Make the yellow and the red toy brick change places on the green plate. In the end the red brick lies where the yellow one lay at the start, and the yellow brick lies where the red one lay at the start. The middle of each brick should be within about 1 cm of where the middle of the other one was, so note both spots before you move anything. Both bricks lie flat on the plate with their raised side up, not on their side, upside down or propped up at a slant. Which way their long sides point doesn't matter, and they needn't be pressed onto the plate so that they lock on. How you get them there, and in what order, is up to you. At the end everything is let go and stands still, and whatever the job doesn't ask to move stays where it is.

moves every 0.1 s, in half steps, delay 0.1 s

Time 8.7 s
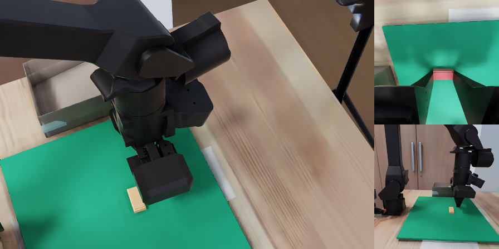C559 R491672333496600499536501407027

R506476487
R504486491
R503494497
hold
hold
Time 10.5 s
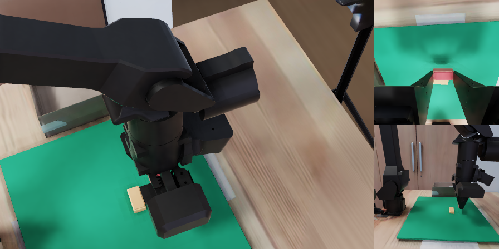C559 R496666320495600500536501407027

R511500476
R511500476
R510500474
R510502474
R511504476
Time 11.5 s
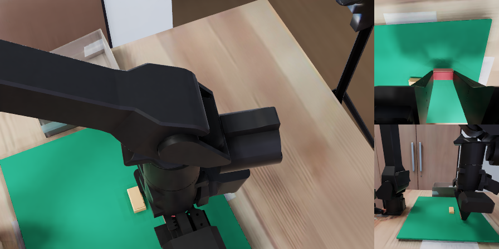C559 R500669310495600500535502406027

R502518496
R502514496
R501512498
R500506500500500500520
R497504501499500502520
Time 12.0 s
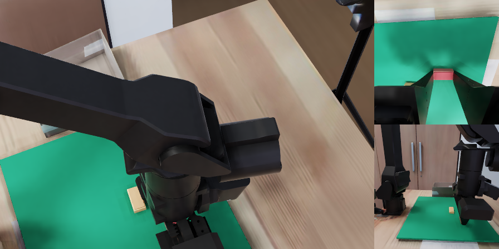C559 R501672310495600500536502407030

R500488500500500500514
R500476500
R500470500
R500470500
R500482500
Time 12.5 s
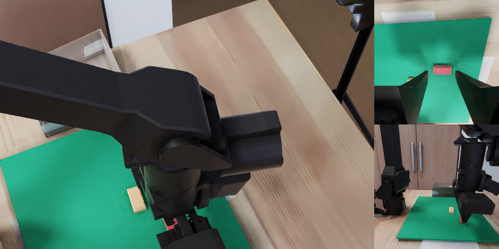C559 R500667310495600500536502407046

R502492501
hold
hold
R487500514
R457500542500504500500
R428504559500508500500
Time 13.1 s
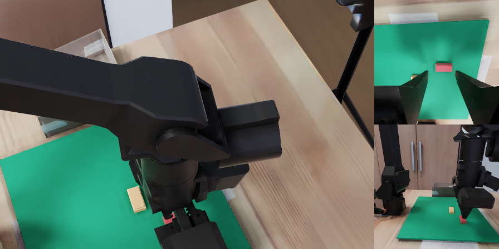C559 R499666312495600500536502407046

R436504548500508500500
R468504521
R494500504
hold
hold
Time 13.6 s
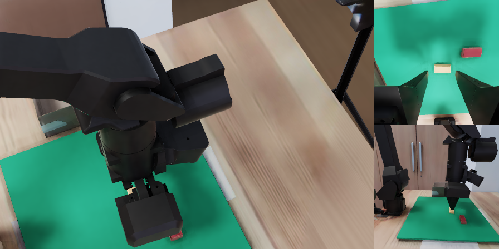C559 R489667319495600500532501405046

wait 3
R500508500
R500518500
R498516499
R498512499
R500514500
R500516500
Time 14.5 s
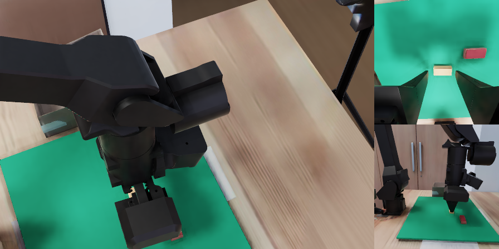C559 R489670319495600500532501405046

R500514500
R500512500
R500508500500498500473
R498504499499498502473
R500500500500500500485
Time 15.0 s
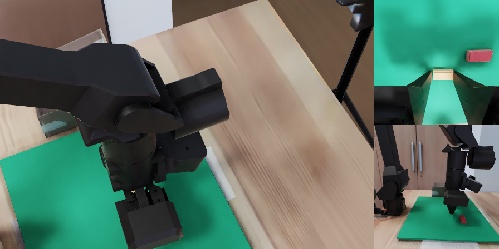C559 R489673319495600500532501405027

R500500500500500500493
R501500498500500500493
R500500500500500500492
R500490500
R500480500
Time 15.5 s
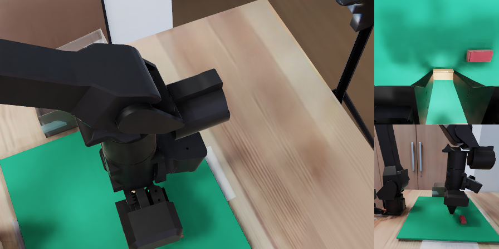C559 R489672319495600500532501405027

R501474507
R502476514
R504486511
R501496503
hold
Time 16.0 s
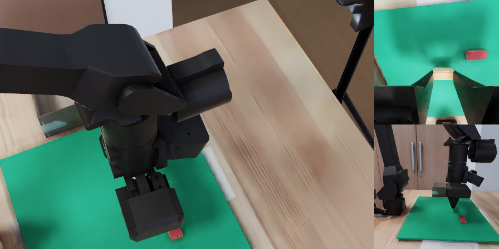C559 R489668321495600500532501405027

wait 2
R500496509
R501492518
R503492526
R505496527
R505498527
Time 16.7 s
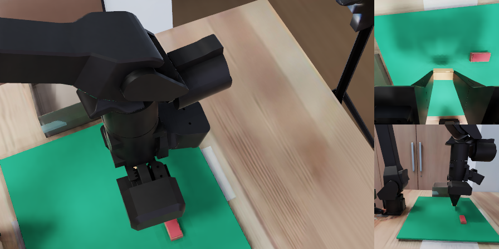C559 R490667325495600499533501405027

R503500526
R504502524
R506504525
R504510524
R503514521
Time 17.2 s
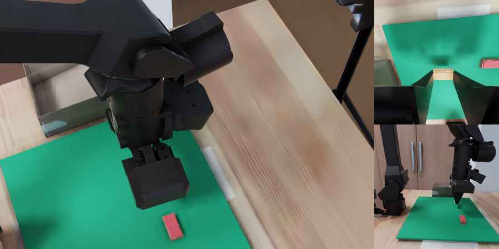C559 R491667330495600499533501405027

R502520514
R502524510
R501520503
R499514502
R500506500500500500520
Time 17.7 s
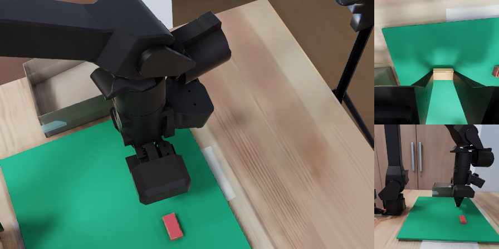C559 R491672333495600499533501405027

R500504500500500500520
R500490500500500500514
R499476502
R502468501
R502468501
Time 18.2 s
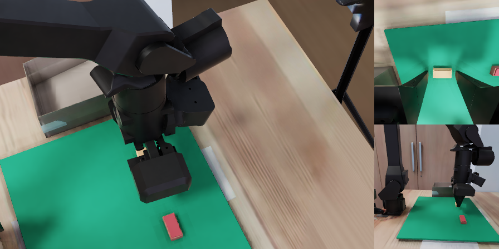C559 R491669333495600499532501405046

R502468501
R500470500
R500470500
R500470500
R499482502
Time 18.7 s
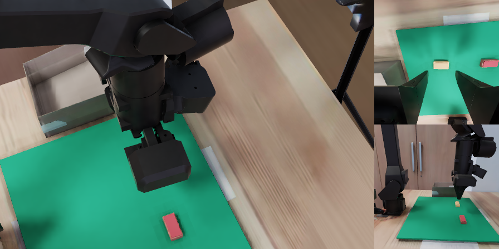C559 R491662333495600499532501405046

R501494503
hold
hold
hold
hold
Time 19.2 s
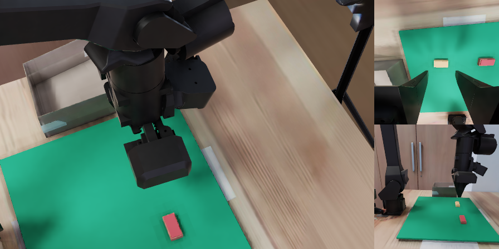C559 R491661333495600499532501405046

hold
hold
hold
hold
hold
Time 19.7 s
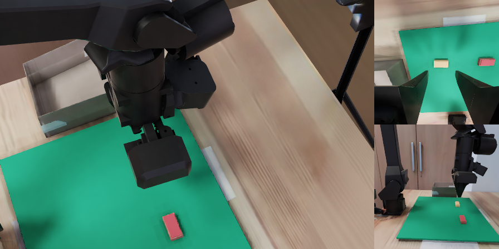C559 R491661333495600499532501405046

hold
hold
hold
hold
hold
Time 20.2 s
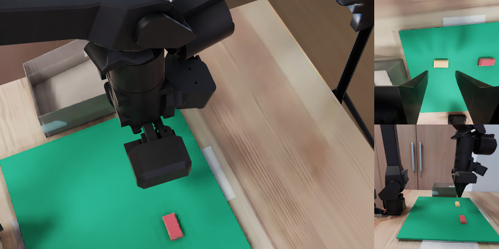C559 R491661333495600499532501405046

done
